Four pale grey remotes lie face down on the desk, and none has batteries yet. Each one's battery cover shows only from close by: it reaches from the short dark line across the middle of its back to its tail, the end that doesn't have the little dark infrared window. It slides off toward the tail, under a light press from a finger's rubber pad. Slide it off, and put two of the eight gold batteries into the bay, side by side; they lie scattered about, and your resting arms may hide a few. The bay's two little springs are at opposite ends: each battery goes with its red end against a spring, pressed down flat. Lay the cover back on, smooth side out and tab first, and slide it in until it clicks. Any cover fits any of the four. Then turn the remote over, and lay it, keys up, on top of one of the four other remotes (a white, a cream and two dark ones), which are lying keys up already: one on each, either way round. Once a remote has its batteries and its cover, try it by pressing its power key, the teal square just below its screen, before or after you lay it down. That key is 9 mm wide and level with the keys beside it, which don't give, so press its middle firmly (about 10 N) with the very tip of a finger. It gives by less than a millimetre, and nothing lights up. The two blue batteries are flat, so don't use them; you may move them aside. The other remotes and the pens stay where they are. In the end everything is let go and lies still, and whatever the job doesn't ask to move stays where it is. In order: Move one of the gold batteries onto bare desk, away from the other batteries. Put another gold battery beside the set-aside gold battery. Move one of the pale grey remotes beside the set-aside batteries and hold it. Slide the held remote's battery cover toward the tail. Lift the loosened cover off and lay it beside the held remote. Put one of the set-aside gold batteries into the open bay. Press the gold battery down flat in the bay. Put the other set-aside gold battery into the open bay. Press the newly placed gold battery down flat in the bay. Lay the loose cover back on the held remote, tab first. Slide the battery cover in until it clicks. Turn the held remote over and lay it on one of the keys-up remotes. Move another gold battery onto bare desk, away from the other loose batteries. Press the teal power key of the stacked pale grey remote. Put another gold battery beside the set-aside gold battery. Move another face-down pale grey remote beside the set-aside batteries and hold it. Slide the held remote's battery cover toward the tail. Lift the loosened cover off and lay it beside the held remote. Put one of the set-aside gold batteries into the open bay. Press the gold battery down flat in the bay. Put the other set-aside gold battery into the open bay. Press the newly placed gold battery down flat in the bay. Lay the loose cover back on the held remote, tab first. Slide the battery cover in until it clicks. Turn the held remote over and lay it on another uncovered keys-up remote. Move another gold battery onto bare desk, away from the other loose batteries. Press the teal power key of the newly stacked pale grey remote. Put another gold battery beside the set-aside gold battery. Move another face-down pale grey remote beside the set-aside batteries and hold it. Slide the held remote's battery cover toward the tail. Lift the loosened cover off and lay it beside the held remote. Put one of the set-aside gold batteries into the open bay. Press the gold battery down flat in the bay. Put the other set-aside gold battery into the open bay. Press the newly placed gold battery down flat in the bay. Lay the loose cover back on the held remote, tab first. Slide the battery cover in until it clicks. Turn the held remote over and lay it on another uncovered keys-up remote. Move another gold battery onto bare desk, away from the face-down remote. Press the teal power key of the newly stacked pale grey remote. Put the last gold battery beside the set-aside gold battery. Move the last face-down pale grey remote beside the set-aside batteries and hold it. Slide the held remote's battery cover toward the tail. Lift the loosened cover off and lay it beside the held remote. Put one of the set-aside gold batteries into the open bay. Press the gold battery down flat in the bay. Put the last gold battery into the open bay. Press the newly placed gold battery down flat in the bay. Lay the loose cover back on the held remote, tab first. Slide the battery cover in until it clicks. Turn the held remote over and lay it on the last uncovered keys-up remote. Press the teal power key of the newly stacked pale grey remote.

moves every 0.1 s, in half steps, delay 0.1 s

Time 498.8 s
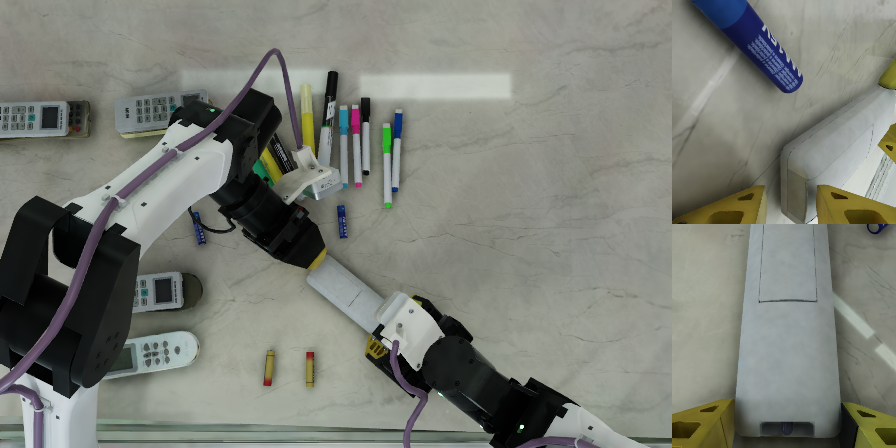C579 R514710262442567547563500577044 L492708281558567454552426458021

L440572518513506526500
L440572518513506526500
L440572518511506526500
L440572518511506526500
L442570517513506526500
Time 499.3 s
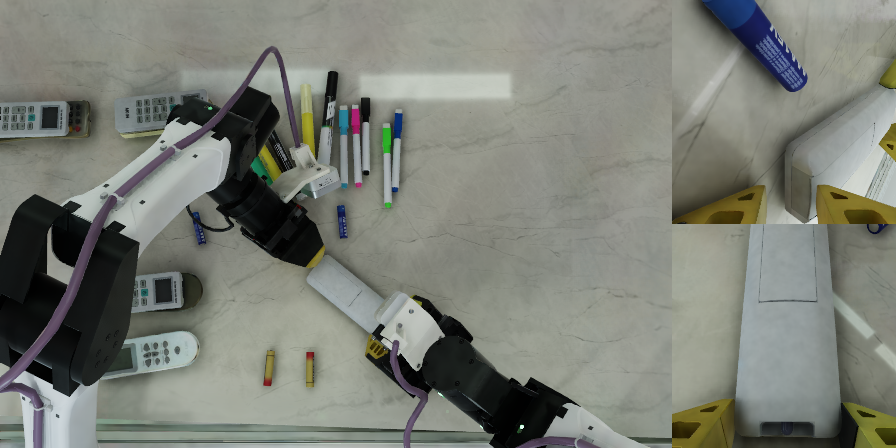C579 R514710262442567547563500577044 L492708281558567454552426458021

L442572515513506526500
L442572515513506526500
L446564514513506526500
L452558513511506526500
L463540510511506526500
L474522505511506526500
L484502502511506526500
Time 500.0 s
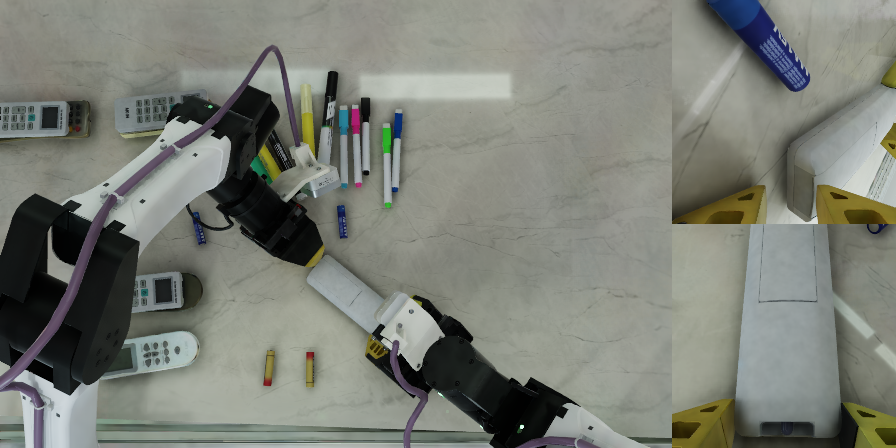C579 R514710262442567547563500577044 L491708282557568454553427458021

L494482500510504522500
L496466493509502518500
L500452484507502513500
L502450475506500509500
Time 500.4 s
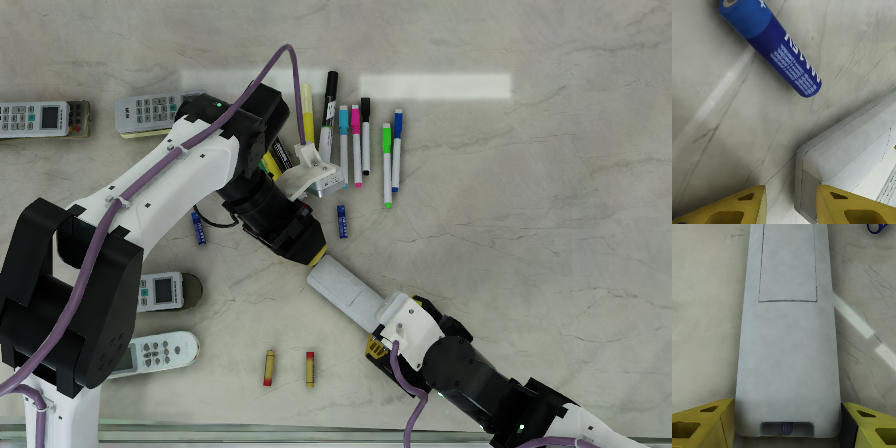C579 R514710262442567547563500577044 L491709282551574455558432455021

L506450467503500505500
L504460468
L495474474
L487482483
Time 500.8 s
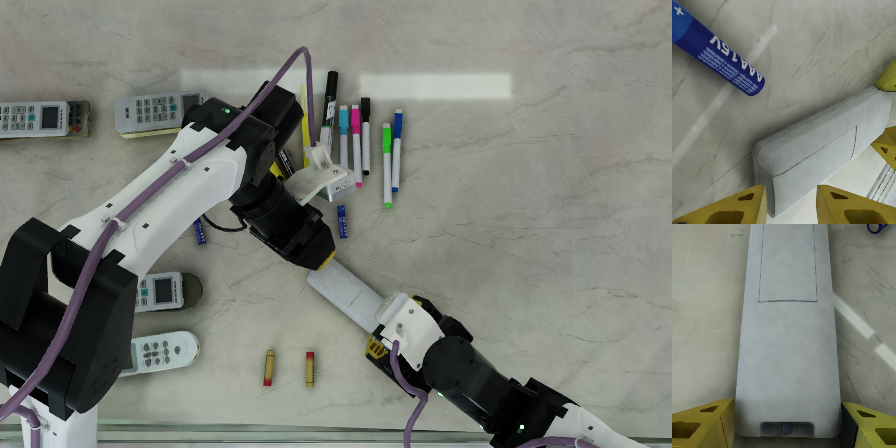C579 R514710262442567547563500577044 L494704280549576457558435452021

L485482483
L483482484
L483482484
L487482489
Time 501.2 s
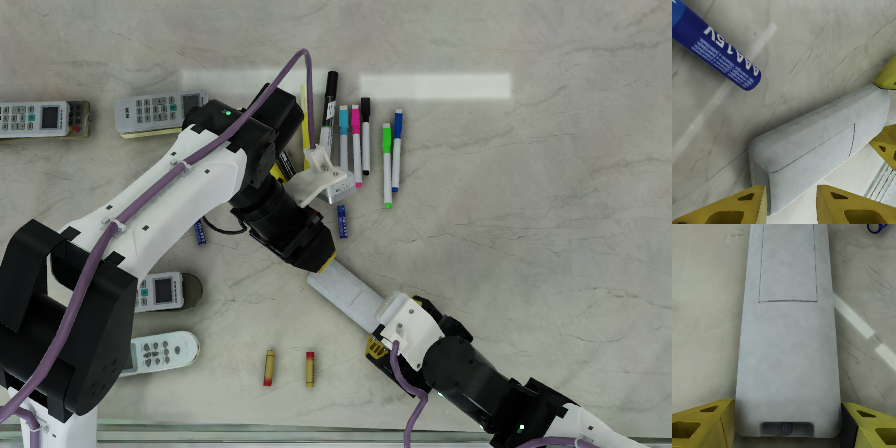C579 R514710262442567547563500577044 L494704279549576457559435453021

L492486492
L494494493
L495502495
L495504497
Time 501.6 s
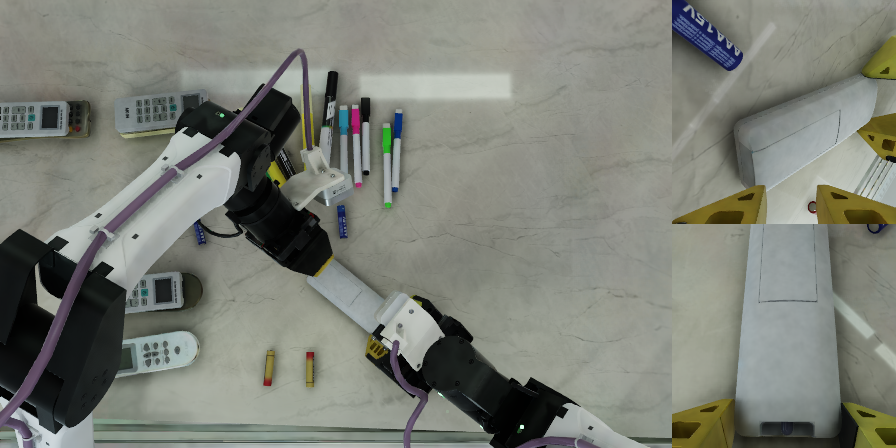C579 R514710262442567547563500577044 L493702278549576457559435453021

L498504501
L498504501
hold
hold
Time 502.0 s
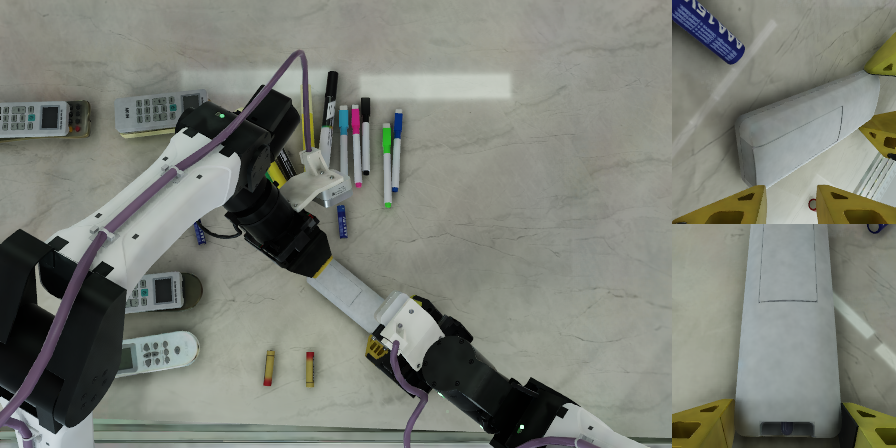C579 R514710262442567547563500577044 L493702278548576456560435453021

L500508500
L501516502
L499528502
L500540506
L502548508
L503552512
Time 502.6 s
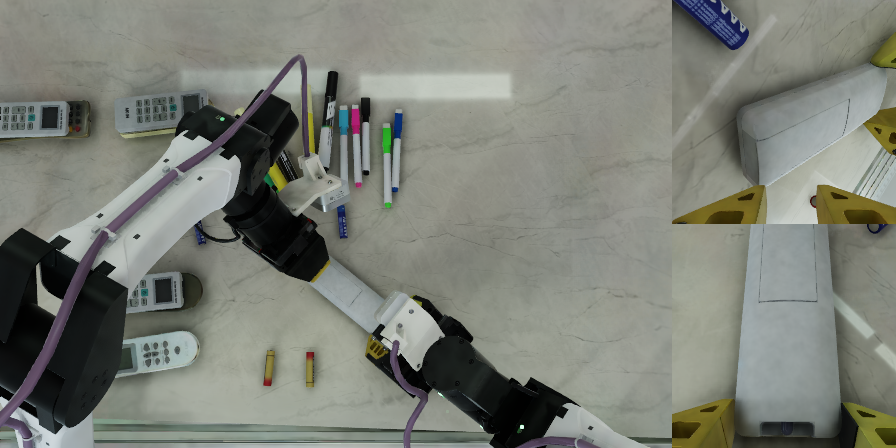C579 R514710262442567547563500577044 L492703276547576455560435454021

L504556514
L504558514
L504558514
L501560512
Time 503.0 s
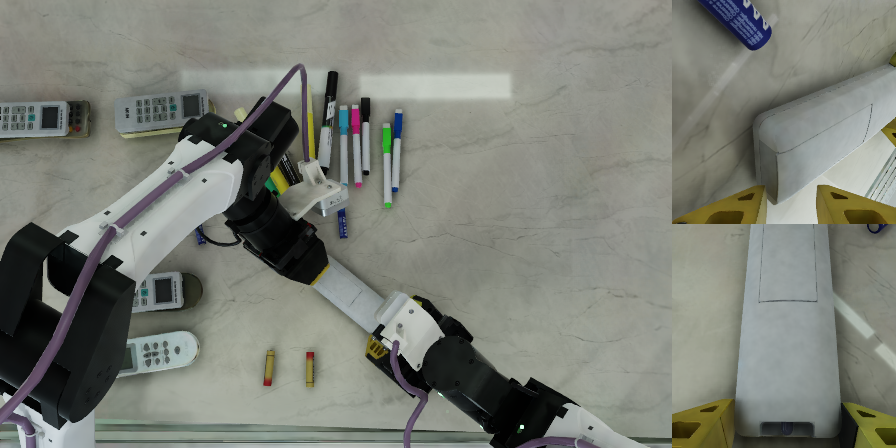C579 R514710262442567547563500577044 L492707276547576455560435454021

L501556512
L502554514
L502554514
L502554514
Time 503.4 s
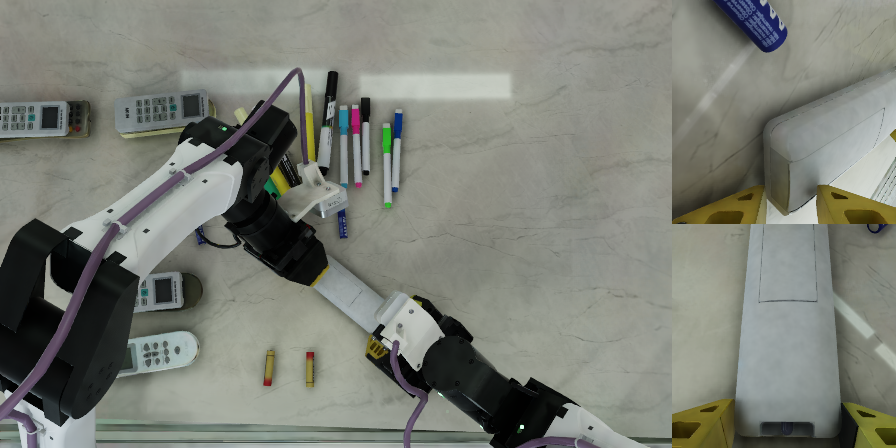C579 R514710261442567547563500577044 L492708276548575455560434455021

L502554514
L502554514
L501554512
L501554512
L502554514
L502554514506502500500
L502554514506502500500
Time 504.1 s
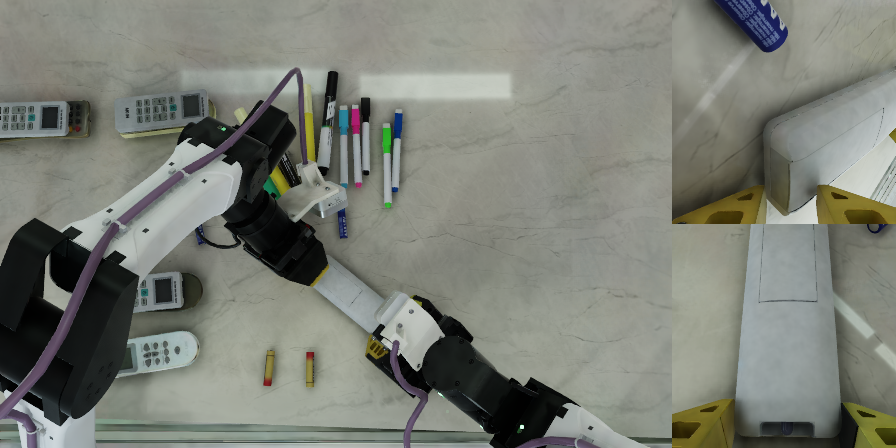C579 R514710261442567547563500577044 L492708276549575455560434455021

L500554515506502500500
L496556516504502501500
L492558519504502501500
L488562524506502500500
L480566528507504502500
L476568533507504502500
L470568537509504504500
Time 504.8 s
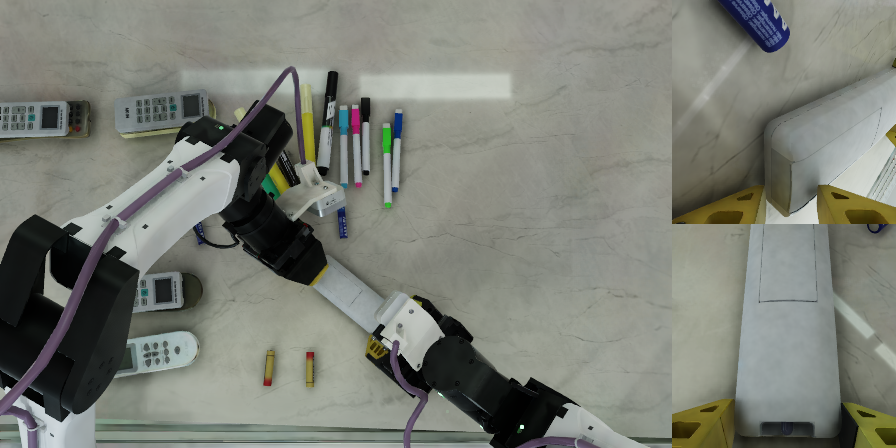C579 R514710261442567547563500577044 L492708276552572454558431457022

L464570543512504507500
L458570546513506511500
L455570549514506515500
L454570547514504515500
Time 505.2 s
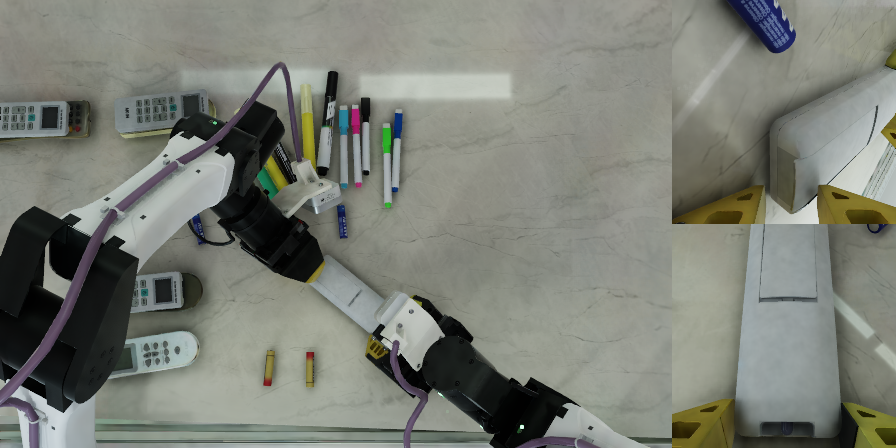C579 R514710261442567547563500577044 L491708277554569452555428459022

L458570544517504516500
L464570538515506517500
L467570533515506517500
L469570533515506517500
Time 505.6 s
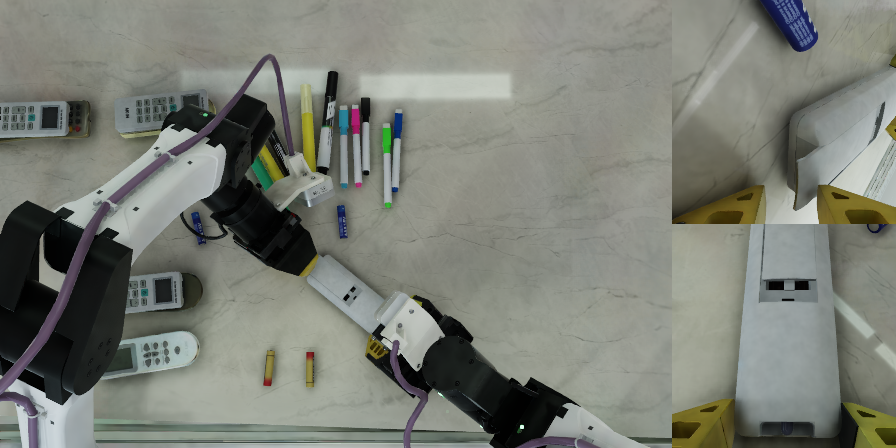C579 R514710261442567547563500577044 L489708279555569453556428459022

L469570533515506517500
L469570533514506515500
L469570533514506515500
L469570533515506517500
L469570533515506517500
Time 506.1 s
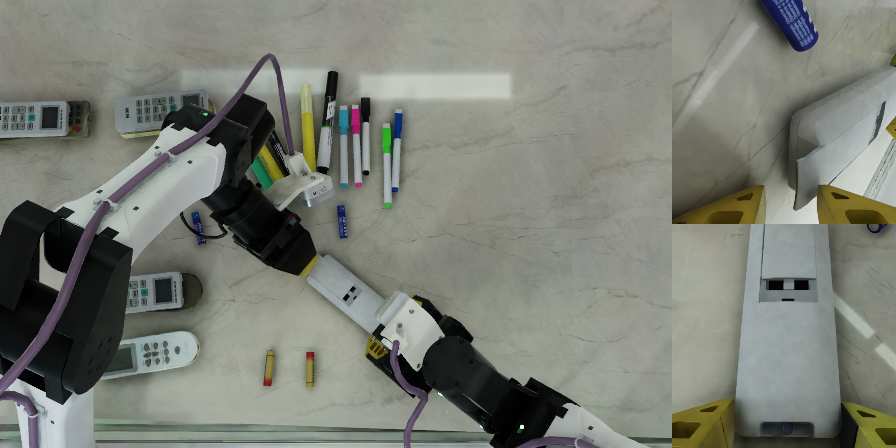C579 R514710261442567547563500577044 L489708279555569453555428459021

L469570533515506517500
L467570533515506517500
L469564533515506517500
L471560530515506517500
L474540521513506517500
L481522513511506518500
L481500505511510520500
L481476497512514524500
L478470504527534526500
L485462512539554521500
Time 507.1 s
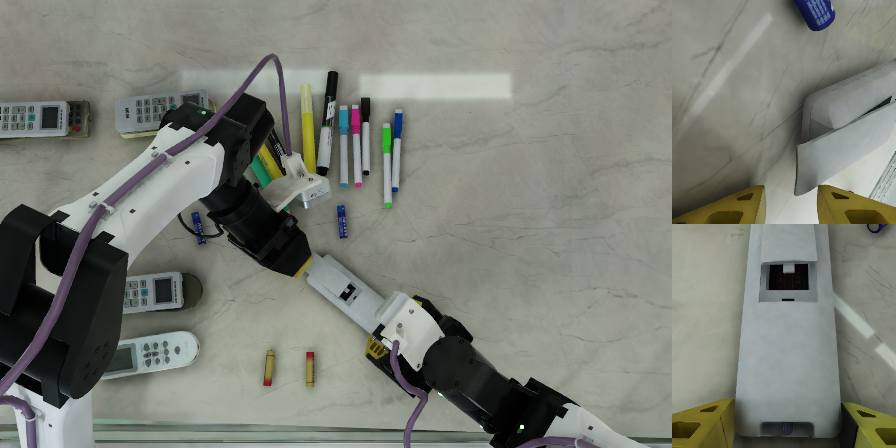C579 R514710261442567547563500577044 L486708278548574453559433455021

L497464521556584508500
L502472524566606499500
L509476520570620484500
L518476522571626471500
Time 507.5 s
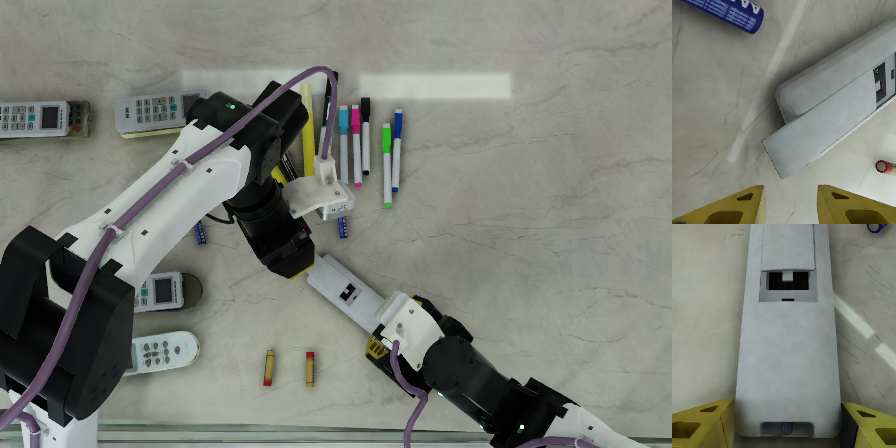C579 R514710261442567547563500577044 L487704279527587459539451422021

L519474526568630460500
L520478528567632449500
L517490525555620451500
L516500521546608453500
